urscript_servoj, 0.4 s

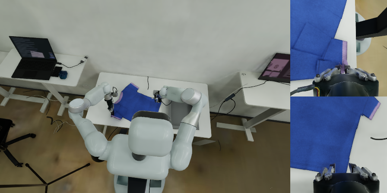R joints 44 75 -121 78 71 -14 -20, 583 -98 100, 23 20 -95, 97 0 23, 39. L joints -8 -46 71 -59 -20 15 86, 398 299 46, -48 -20 -85, -87 1 49, 11. Camera -128 -29 1466, 47 3 -88, 11 -99 2
servoj([0.7657, 1.3112, -2.1113, 1.3645, 1.2397, -0.2356, -0.3486]) # right
rq_move(145) # right
servoj([-0.1473, -0.8086, 1.2459, -1.0317, -0.3428, 0.2640, 1.4973]) # left
rq_move(223) # left

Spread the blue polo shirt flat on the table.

servoj([0.6177, 1.3685, -2.0407, 1.0315, 1.1780, -0.2018, -0.5795]) # right
rq_move(156) # right
servoj([-0.1990, -0.8180, 1.3404, -1.0251, -0.4170, 0.2494, 1.4680]) # left
rq_move(170) # left
